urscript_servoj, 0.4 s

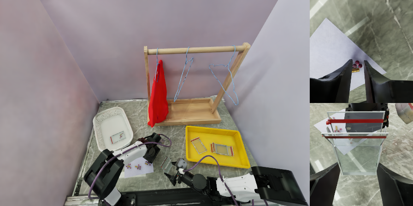R joints 78 79 12 55 25 5, 136 10 109, 60 78 -19, 79 -61 1, 66. L joints -40 97 53 -35 0 -3, 216 121 22, 15 -13 -98, -61 -79 1, 19. Camera -53 73 893, 66 -1 -75, -5 -100 -3
servoj([1.3608, 1.3737, 0.2060, 0.9524, 0.4409, 0.0917]) # right
rq_move(60) # right
servoj([-0.7018, 1.6941, 0.9240, -0.6034, -0.0087, -0.0458]) # left
rq_move(198) # left

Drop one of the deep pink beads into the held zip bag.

rq_move(96) # right
servoj([-0.6985, 1.7128, 0.9146, -0.5727, -0.0144, -0.0486]) # left
rq_move(199) # left
